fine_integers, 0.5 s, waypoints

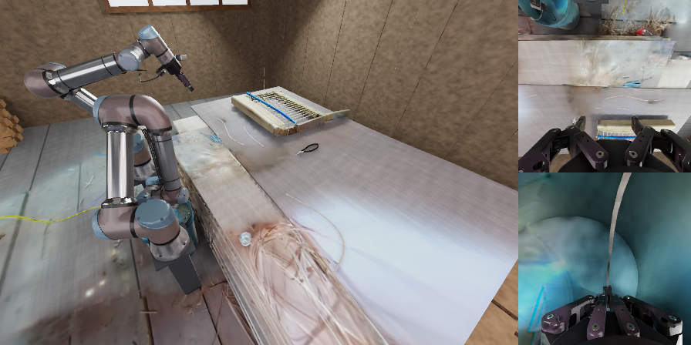R -18 -39 -81, -15 -30 -94, -25 -91 33, 3. L 380 344 522, 47 2 -88, 0 100 2, 88. Camera 60 -872 919, 41 64 -65, 84 -54 0
-1807,-3871,-8116,27838,-3984,-1535,261,38033,34390,52166,107,26572,246,8758

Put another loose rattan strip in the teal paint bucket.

-2562,-5430,-16230,26719,-5936,-1417,5,38034,34390,52168,107,26571,246,8760
